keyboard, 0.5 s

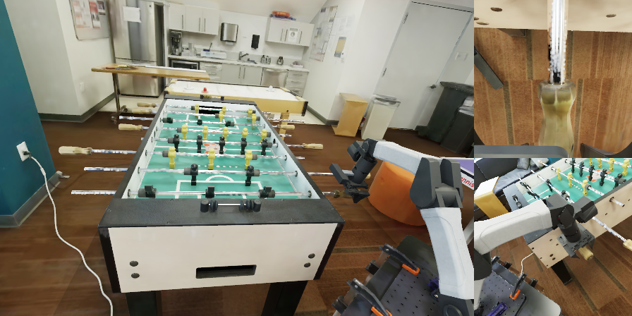R 547 536 772, -11 98 15, -15 -16 98, 63. Camera 607, 5 47 88, 99 -11 0

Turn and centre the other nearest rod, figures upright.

> f1 x41
